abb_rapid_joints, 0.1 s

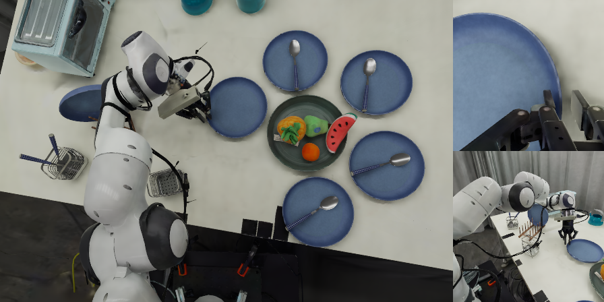R joints 14 62 -12 -56 -8 91 -8, 655 0 32, -41 -37 -83, -32 91 -25, 23. Camera 421 -205 926, 13 15 -98, -2 -99 -15
MoveAbsJ [14.1,62.0,-12.1,-56.3,-8.2,90.7,-8.1], vmax, fine, tool0;
g_MoveTo 23.3;

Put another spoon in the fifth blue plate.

MoveAbsJ [14.6,61.3,-11.7,-51.3,-7.1,85.5,-6.4], vmax, fine, tool0;
g_MoveTo 62.8;
